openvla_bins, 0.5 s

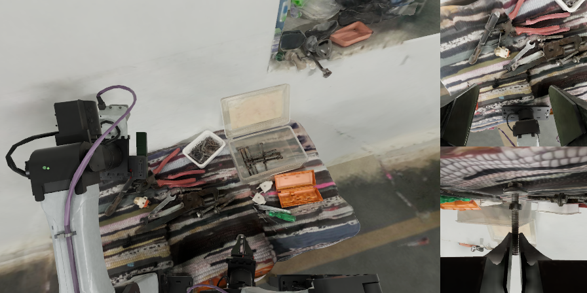R 66 286 759, 8 -32 95, -100 -7 6, 8. L -228 51 611, 1 -5 100, 100 2 0, 87. Camera 875, -1 -44 -90

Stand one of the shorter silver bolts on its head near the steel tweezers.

128 126 124 129 129 127 85 128 128 128 128 128 128 255
